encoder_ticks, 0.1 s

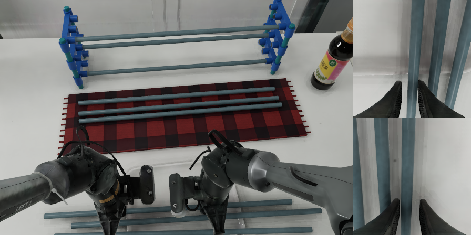R joints 45 107 -55 5 42 -53, 219 -71 26, -1 4 -100, 100 5 -1, 23. L joints -37 98 -45 -6 39 51, 212 127 33, 0 -4 -100, -100 -7 0, 20. Camera 11 12 717, 54 -3 -84, -3 -100 1
2558,3270,1418,2107,2526,1444,23,1630,3159,1541,1977,2493,2632,20

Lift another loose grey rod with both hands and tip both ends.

2558,3270,1418,2107,2525,1443,24,1633,3159,1552,1965,2493,2643,18
